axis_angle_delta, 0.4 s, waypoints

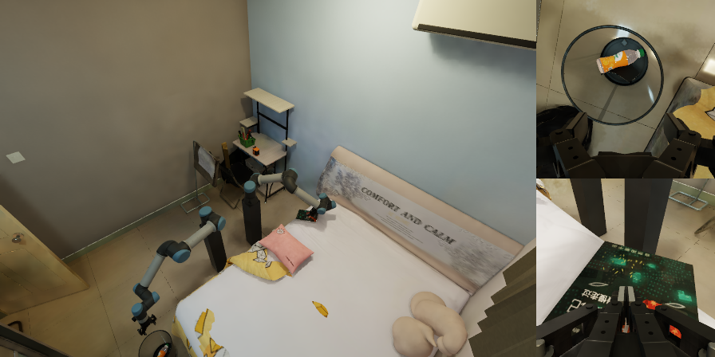R -487 -615 669, 56 57 -61, 71 -70 -1, 1. L -385 1046 509, -16 6 -99, 34 -94 -11, 76. Camera -1479 746 2666, 57 -47 -67, -65 -76 -1

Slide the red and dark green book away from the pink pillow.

right position: 0.8 -2.0 -0.5; rotation: -0.98 0.01 -0.21 0.4; gripper: 0.0
left position: 0.0 0.0 0.0; gripper: 7.6
